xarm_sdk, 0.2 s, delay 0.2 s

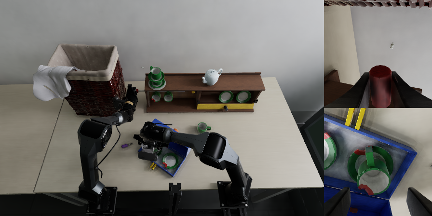R 222 69 104, 17 5 -98, 28 96 10, 65. L 527 162 150, 95 -9 -31, 31 -2 95, 23. Camera -158 4 998, 55 0 -83, -3 -100 -3
right.set_servo_cartesian([222.1, 68.7, 104.5, 174.3, 8.6, 163.1])
right.set_gripper_position(551)
left.set_servo_cartesian([526.6, 161.7, 150.4, 107.9, 0.6, 85.0])
left.set_gripper_position(192)

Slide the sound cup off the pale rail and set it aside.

right.set_servo_cartesian([238.7, 81.9, 161.9, 156.1, -8.1, 134.7])
right.set_gripper_position(556)
left.set_servo_cartesian([526.8, 174.2, 150.4, 107.9, 0.3, 86.6])
left.set_gripper_position(104)
